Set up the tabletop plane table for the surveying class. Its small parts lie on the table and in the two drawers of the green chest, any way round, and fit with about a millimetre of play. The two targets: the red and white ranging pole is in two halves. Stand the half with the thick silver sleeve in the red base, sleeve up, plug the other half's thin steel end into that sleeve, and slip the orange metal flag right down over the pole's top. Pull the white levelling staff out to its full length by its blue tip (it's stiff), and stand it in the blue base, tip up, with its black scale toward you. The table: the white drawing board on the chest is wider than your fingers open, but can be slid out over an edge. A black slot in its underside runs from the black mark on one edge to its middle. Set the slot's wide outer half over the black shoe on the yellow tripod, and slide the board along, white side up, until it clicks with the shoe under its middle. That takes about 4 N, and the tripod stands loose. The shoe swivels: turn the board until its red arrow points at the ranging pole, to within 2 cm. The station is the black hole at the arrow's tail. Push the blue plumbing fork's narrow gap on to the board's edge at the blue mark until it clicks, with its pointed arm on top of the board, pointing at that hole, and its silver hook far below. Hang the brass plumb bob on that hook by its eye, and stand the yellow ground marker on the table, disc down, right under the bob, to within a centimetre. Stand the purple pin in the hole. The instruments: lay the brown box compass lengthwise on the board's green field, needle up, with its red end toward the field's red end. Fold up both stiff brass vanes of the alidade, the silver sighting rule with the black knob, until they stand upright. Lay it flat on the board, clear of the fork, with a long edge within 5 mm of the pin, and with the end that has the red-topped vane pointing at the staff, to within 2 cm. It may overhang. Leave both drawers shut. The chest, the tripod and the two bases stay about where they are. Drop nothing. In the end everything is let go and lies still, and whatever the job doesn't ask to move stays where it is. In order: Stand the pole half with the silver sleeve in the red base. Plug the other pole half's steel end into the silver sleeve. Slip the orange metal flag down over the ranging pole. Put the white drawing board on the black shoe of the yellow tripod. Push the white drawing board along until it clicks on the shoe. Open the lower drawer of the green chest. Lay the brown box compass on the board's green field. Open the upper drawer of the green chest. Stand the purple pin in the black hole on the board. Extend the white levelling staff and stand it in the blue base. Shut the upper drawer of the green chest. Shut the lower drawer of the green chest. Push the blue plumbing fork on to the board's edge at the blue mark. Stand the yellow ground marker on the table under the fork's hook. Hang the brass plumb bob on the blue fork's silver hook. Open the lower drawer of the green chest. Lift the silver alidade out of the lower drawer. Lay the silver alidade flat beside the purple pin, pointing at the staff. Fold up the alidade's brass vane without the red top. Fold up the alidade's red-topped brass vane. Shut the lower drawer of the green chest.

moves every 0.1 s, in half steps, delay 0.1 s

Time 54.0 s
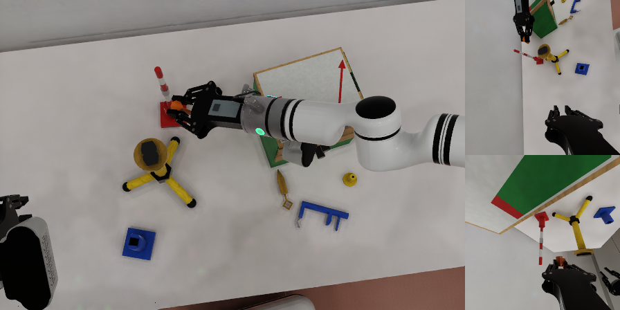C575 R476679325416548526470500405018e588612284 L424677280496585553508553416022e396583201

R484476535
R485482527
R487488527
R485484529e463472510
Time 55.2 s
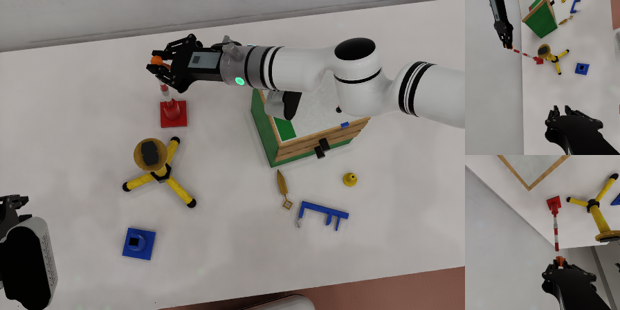C575 R469673338416548526471501404018e575603289 L424677280496585553508553416022e396583201

R500510502
R500506498
R502504500
hold
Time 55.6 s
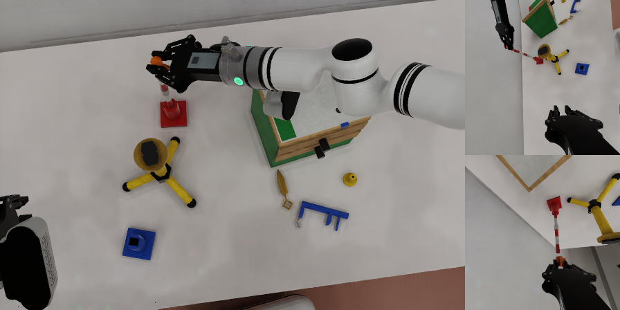C575 R469674338416548526471501404018e574604289 L424677280496585553508553416022e396583201

hold
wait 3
R498502502
R498502504496498498490
R496502504496498496490
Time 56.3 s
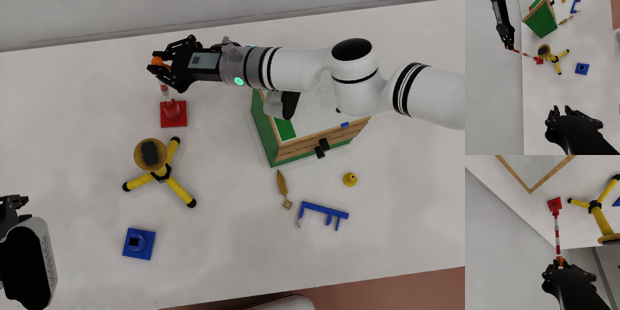C575 R470675338417549525471499404018e572603289 L424677280496585553508553416022e396583201

R491496505498498496490
R494502501
R496504502
R498508498
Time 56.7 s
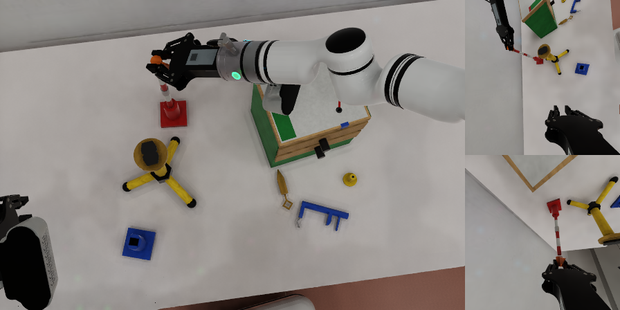C575 R469675339417551524472499404018e569602289 L424677280496585553508553416022e396583201

R500510498
R500510502
R500510502
R500512498
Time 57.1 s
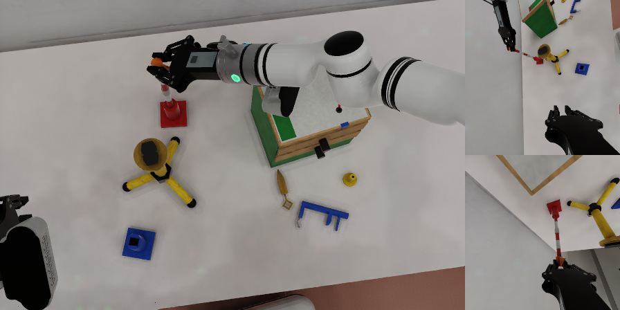C575 R469678339417551524472499404018e569603288 L424677280496585553508553416022e396583201

R498514498
R498510500
R498508500
R500508500
